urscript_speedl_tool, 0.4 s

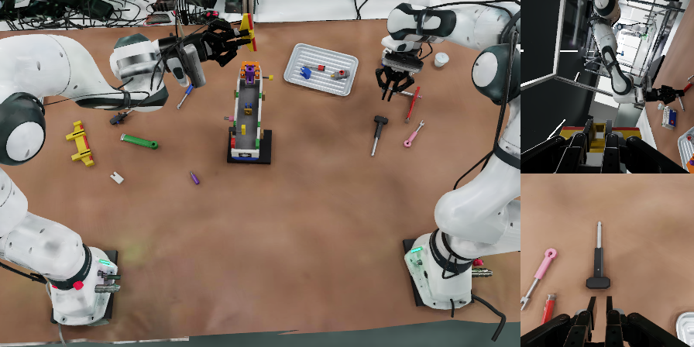R 443 1134 837, -15 88 -45, -95 0 32, 16. L -38 803 786, 97 -8 23, 14 95 -26, 20. Camera 1221, 0 90 43, 100 0 0

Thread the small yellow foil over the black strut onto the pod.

speedl(in_tool([-0.003, 0.001, 0.023, -0.02, 0.00, -0.02]), a=5) # right
rq_move(207) # right
speedl(in_tool([0.000, 0.000, 0.000, 0.00, 0.00, 0.00]), a=5) # left
rq_move(254) # left
